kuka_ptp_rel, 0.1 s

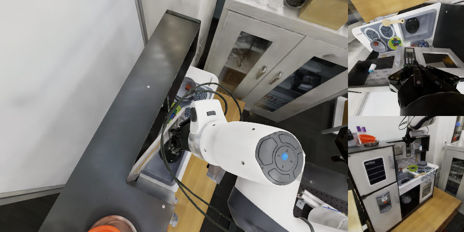R joints -12 21 10 -86 -12 135 15, 784 -76 323, 48 -13 -87, 25 97 0, 0. Camera 744 28 841, 11 -28 -95, -93 -36 0

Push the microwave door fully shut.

PTP_REL {A1 0.05, A2 1.36, A3 -0.09, A4 2.05, A5 -0.01, A6 -0.69, A7 -0.29}
GRIP(0.1)
